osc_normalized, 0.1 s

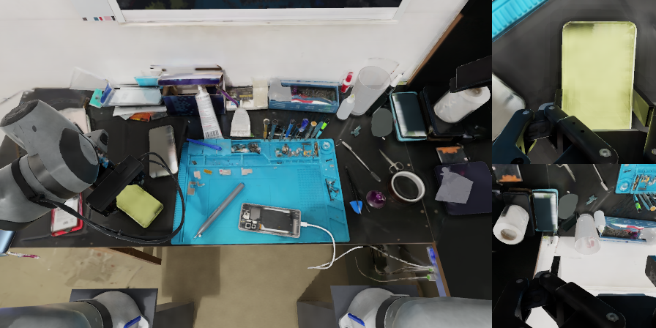R 347 -366 389, 45 -2 -89, 0 100 -3, 88. L 292 296 12, -15 -21 -97, -81 59 0, 74. Camera 73 -5 711, 42 0 -91, -1 -100 0

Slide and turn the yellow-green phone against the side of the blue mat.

[0.000, 0.000, 0.000, 0.000, 0.000, 0.000, -1.00, -0.024, -0.030, 0.000, 0.000, -0.006, -0.114, -0.41]
